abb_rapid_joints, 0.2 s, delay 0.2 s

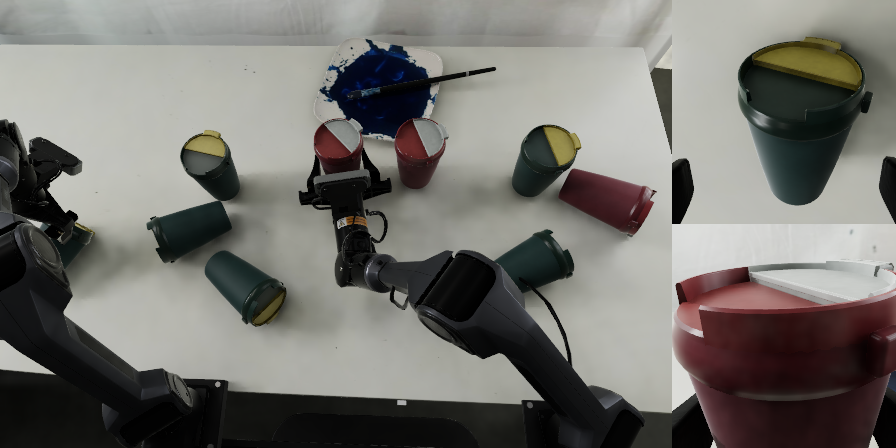R joints 47 140 -80 52 -62 -26, 446 67 74, 98 17 -9, 17 -98 0, 78. L joints 34 115 -86 20 67 48, 293 583 119, -14 31 -94, -43 -87 -22, 99. Camera -2 -13 843, 38 10 -92, 6 -99 -8
T_ROB_R: MoveAbsJ [47.4,140.1,-79.6,52.2,-61.9,-26.1], vmax, fine, tool0;
T_ROB_R: g_MoveTo 78.2;
T_ROB_L: MoveAbsJ [33.7,115.0,-86.1,19.7,66.6,48.4], vmax, fine, tool0;
T_ROB_L: g_MoveTo 98.6;

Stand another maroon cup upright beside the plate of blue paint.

T_ROB_R: MoveAbsJ [47.5,140.2,-79.5,52.3,-63.0,-25.8], vmax, fine, tool0;
T_ROB_R: g_MoveTo 60.1;
T_ROB_L: g_MoveTo 99.3;
